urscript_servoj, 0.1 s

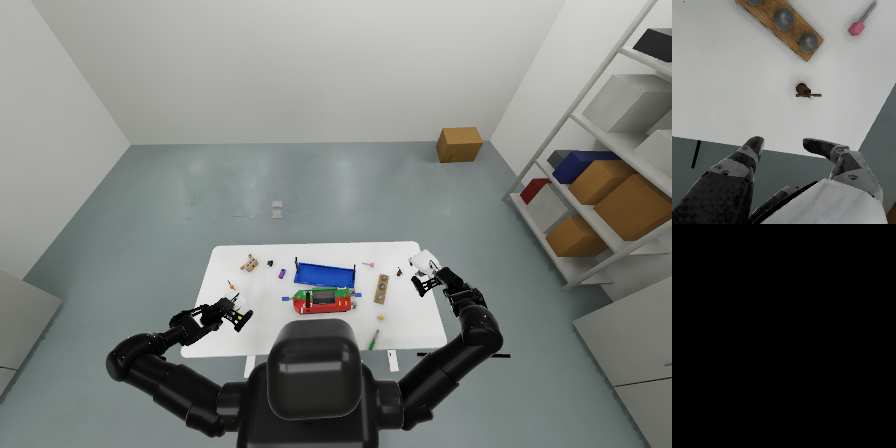R joints 121 -51 -78 79 -66 -24 20, 473 -407 188, 20 7 -98, 92 32 21, 31, tips 0 123 194, 0 173 211, -15 121 160, -37 126 155, -59 132 151. L joints -70 64 11 -102 101 -23 19, 359 360 41, -15 24 -96, 91 -33 -23, 16, tips 6 109 200, 7 161 212, 18 115 159, 40 119 155, 62 123 151. Camera -51 -45 1141, 63 -3 -77, -3 -100 2
servoj([2.1092, -0.8904, -1.3693, 1.3835, -1.1474, -0.4227, 0.3476]) # right
rq_move(172) # right
set_thumb([0.000, 0.123, 0.194]) # right
set_index([0.000, 0.173, 0.211]) # right
set_middle([-0.015, 0.121, 0.160]) # right
set_ring([-0.037, 0.126, 0.155]) # right
set_little([-0.059, 0.132, 0.151]) # right
servoj([-1.2202, 1.1147, 0.1849, -1.7818, 1.7628, -0.3965, 0.3268]) # left
rq_move(215) # left
set_thumb([0.006, 0.109, 0.200]) # left
set_index([0.007, 0.161, 0.212]) # left
set_middle([0.018, 0.115, 0.159]) # left
set_ring([0.040, 0.119, 0.155]) # left
set_little([0.062, 0.123, 0.151]) # left

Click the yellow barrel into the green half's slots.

rq_move(157) # right
set_thumb([0.000, 0.124, 0.193]) # right
servoj([-1.2806, 1.1510, 0.1602, -1.8235, 1.7467, -0.4667, 0.2979]) # left
rq_move(255) # left
